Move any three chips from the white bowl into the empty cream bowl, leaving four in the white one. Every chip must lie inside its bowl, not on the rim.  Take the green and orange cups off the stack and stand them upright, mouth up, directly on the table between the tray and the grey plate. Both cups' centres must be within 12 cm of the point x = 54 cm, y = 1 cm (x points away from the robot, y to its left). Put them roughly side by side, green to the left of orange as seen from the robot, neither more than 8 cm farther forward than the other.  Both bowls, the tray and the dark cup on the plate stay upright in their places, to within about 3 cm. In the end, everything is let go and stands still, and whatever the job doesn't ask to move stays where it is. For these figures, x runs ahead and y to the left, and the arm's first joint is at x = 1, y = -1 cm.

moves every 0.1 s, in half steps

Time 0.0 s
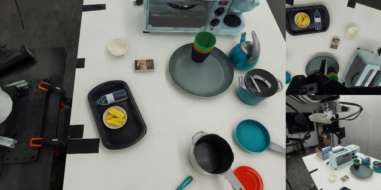C565 R459557336511597521466484593088e335503297

R505522493498504501460
R510544485497508502460
R518586471496518505460
R527618459493528504460
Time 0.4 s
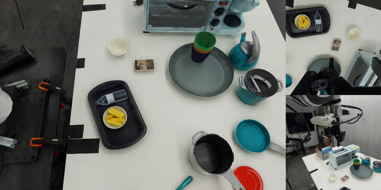C565 R460563335509598520470484594060e336502298

R530642448490536506460
R531652445488540507470
R531652445486542508480
R531650445486544508489
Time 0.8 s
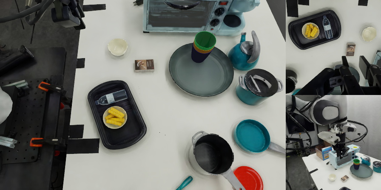C565 R465584328507599514488487598025e342499302

R531650445485546506500
R533650444485546506500
R531650445484546509500
R530650448484546509500
